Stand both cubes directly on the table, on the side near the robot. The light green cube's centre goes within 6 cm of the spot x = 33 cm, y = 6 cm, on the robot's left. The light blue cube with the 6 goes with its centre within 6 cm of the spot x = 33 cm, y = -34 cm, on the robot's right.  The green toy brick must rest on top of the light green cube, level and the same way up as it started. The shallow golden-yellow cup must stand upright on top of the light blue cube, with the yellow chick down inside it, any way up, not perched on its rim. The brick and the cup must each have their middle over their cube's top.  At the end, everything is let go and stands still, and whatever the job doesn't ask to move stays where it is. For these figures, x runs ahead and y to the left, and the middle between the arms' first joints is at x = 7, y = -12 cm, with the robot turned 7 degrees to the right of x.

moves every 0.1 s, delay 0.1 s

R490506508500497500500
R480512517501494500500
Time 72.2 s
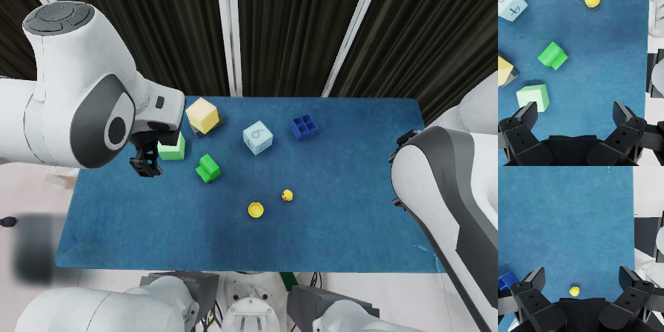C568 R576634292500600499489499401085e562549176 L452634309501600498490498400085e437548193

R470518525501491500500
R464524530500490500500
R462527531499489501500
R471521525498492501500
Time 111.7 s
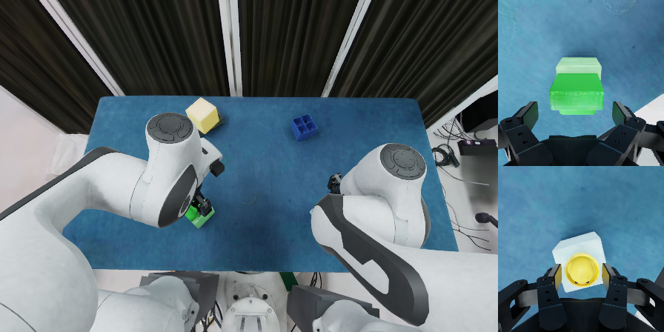C568 R559681289500600500538500407050e561542200 L460670293489599490572501431084e442545201

R502480503 L503468511
R501471505499500499517 L502476510
R501466507499500500517 L501482509
R501466508499500500514 L500487507497499500500
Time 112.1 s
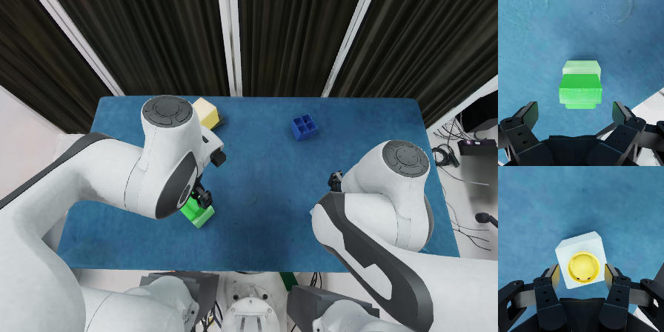C568 R559677290500600500538501407057e561542197 L462663295489599491572502430084e441546198

R502471507499500500506 L499490506497499500500
R503480504 L498493504497499500500
R503485504498500499518 L497495503497499500500
R503487505498500499518 L496496502497499500500
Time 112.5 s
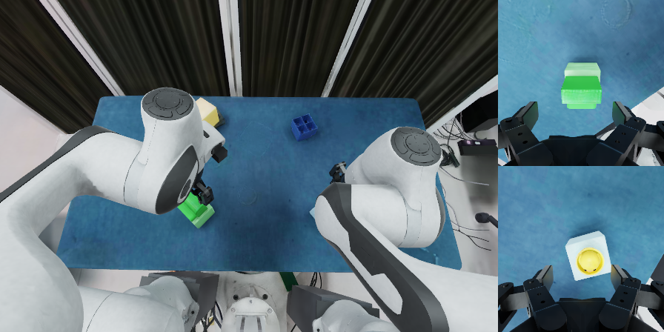C568 R559670292500600502538502407069e560543192 L463661297489599492572502430084e441546198

R503488506498500499515 L496497502497499500500
R503488506497500499507 L496497502497499500500
R503488506 L496497502497499500500
R503488506 L496497502497499500500
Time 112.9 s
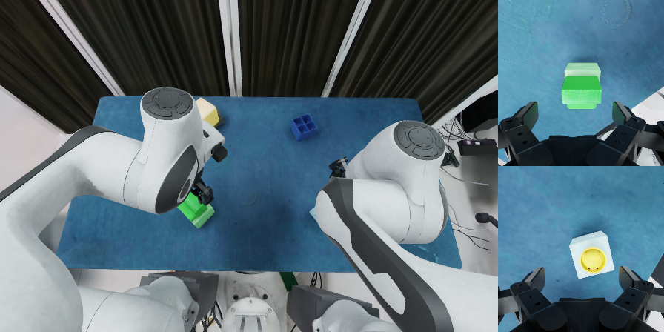C568 R558667294499600502538502407085e560544191 L463661297489599492572502430084e441546198

R504490506 L496497502497499500500
R504492504 L497497502497499500500
R505495502 L498499502
R505496501 L498500502
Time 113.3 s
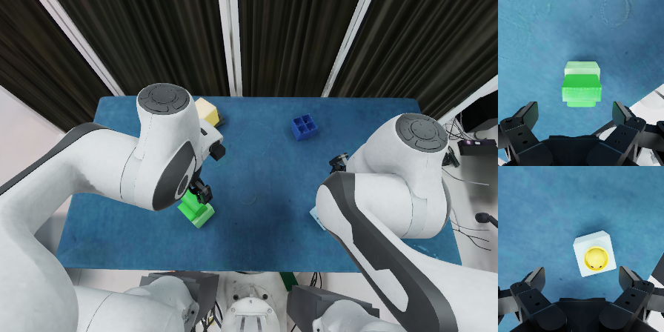C568 R558665295499600502538502407085e560544191 L462660297490599490572500431084e441546198

R505497500 L498501501
R505497500 L498501501
R505497501 L498501501
R505497501 L498501501
R505497501 L498501501
R505497501 L498501502
R505497501 L498501502
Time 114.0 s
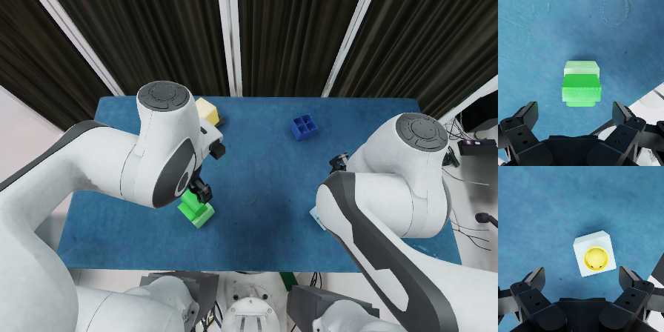C568 R558665295499600501538502407085e560544191 L462660297490599489572500431084e441546199

R504497501 L498500501
R503499501 L498500501
hold
hold
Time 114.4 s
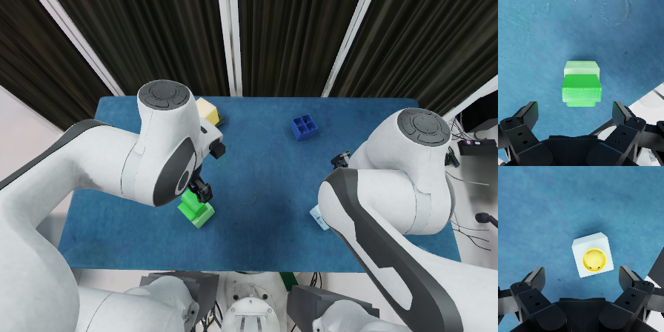C568 R559664295500600500538500408085e560544191 L462660297490599488572499431084e441546200

hold
hold
hold
hold
hold
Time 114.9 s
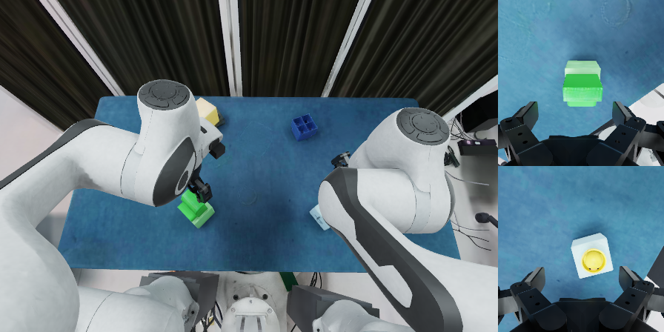C568 R560664295500600499538499408085e560543192 L462660297489599488572500431084e441546200

hold
hold
hold
hold
